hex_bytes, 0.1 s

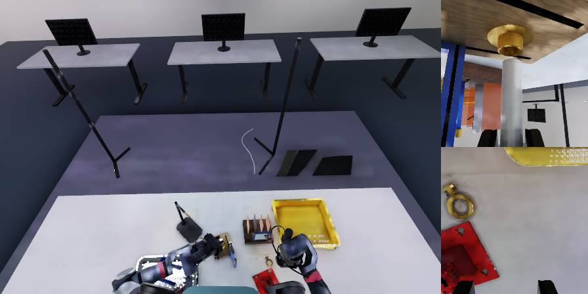R 302 1210 310, 5 100 -2, 100 -5 2, 45. L -43 1223 434, 59 60 54, -67 -1 74, 18. Camera 1337, -2 73 69, 100 3 0

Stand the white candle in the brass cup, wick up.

800800800800800800000804804803800800800FFF
